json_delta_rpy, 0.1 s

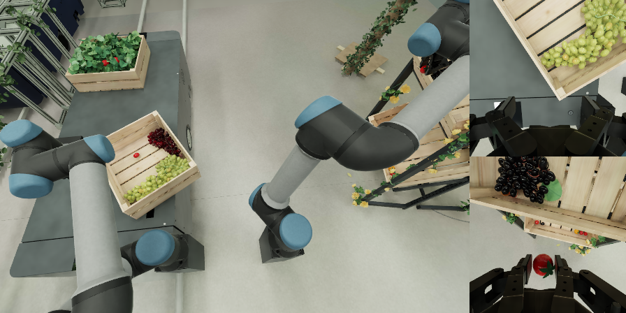R 479 -798 481, 11 -38 -92, -99 -8 -8, 30. L 243 466 319, -1 -2 -100, -2 -100 2, 85. Camera -117 -38 1027, 48 -3 -87, -10 -99 -2

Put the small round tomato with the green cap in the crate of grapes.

{"right": {"position": {"x": 3.8, "y": 28.7, "z": -2.2}, "rotation": {"roll": 1.0, "pitch": 0.9, "yaw": 0.5}, "grip": 0.00}}
